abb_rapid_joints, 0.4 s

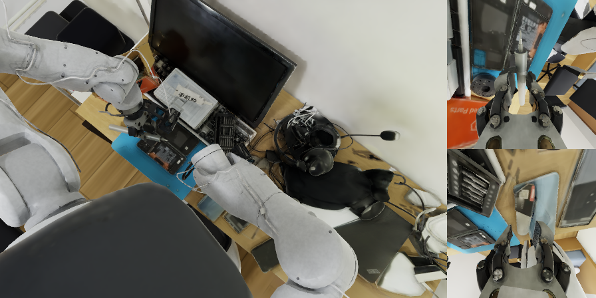R joints 12 -104 -40 -88 124 48 -21, 256 84 40, 0 0 -100, -16 -99 0, 44. L joints 114 7 -78 -119 22 -28 -40, 184 338 70, -15 -28 -95, -83 -49 28, 18. Camera 203 -11 1010, 14 16 -98, 75 -66 0
T_ROB_R: MoveAbsJ [12.2,-103.6,-40.3,-88.0,124.3,47.7,-20.8], vmax, fine, tool0;
T_ROB_R: g_MoveTo 43.6;
T_ROB_L: MoveAbsJ [113.8,6.8,-78.0,-119.4,21.7,-28.2,-40.2], vmax, fine, tool0;
T_ROB_L: g_MoveTo 18.2;

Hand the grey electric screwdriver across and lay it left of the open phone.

T_ROB_R: MoveAbsJ [13.0,-104.3,-41.2,-88.0,124.9,46.7,-20.0], vmax, fine, tool0;
T_ROB_R: g_MoveTo 43.8;
T_ROB_L: MoveAbsJ [111.0,16.5,-65.1,-124.3,42.1,-24.4,-28.2], vmax, fine, tool0;
T_ROB_L: g_MoveTo 0.0;
